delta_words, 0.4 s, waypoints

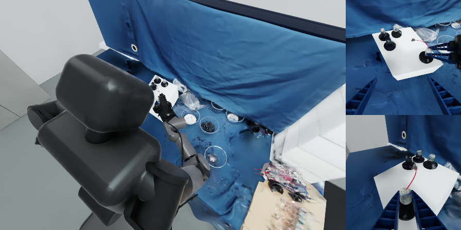R -98 768 622, -39 31 87, 91 0 40, 23. L -265 690 621, 62 58 53, 65 0 -76, 101. Camera 945, 0 83 55, 100 0 0

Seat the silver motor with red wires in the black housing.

R left 3 down 4 away 2 tipaway 1 ccw 1 tipleft 1 close 23
